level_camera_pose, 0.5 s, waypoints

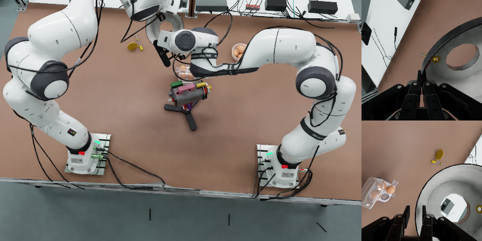R -22 943 749, -15 81 57, -48 -56 67, 27. L -109 837 868, -14 83 54, 47 54 -70, 3. Camera 1276, 1 93 36, 100 -1 0
R494736437485581557452444567027 L473709467486583554547554430003

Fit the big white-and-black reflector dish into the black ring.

R495736437486581557452444567000 L473709467486583554547554430000
